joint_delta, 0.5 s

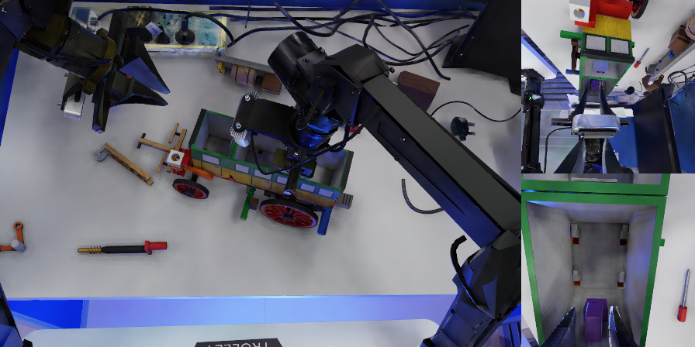R joints 33 105 97 -72 -6 -39, 311 -88 151, 4 17 -98, 95 -30 -1, 28. L joints -14 112 122 -90 44 -101, 352 95 266, -8 -70 -71, 99 -11 -1, 16. Camera -4 10 856, 38 -7 -92, -4 -100 6

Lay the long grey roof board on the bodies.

R493494591408499492501
